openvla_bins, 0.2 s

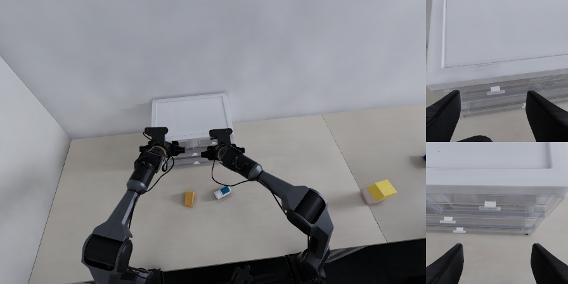R 27 33 965, -13 -7 99, 99 -9 13, 60. L -178 10 933, 4 -22 97, 100 2 -4, 58. Camera 1043, -2 -57 -82

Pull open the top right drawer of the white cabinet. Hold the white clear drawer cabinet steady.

123 128 136 128 129 128 154 128 128 128 128 128 128 148
